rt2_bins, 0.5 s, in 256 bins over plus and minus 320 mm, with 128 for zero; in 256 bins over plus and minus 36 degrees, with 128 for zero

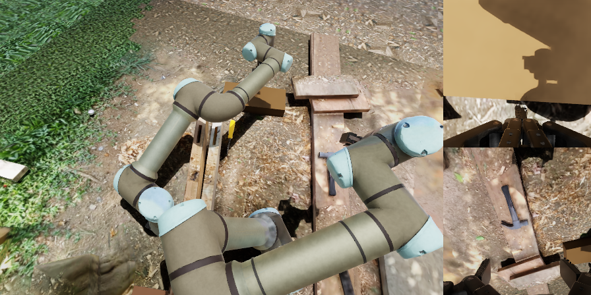R 376 -303 431, 49 1 -87, -2 100 0, 87. L 877 155 76, -2 -7 -100, -27 96 -6, 0. Camera -155 -88 1074, 47 23 -85, 43 -90 0

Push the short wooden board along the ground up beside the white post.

0 128 128 128 128 128 128 0 128 127 117 127 128 127 255
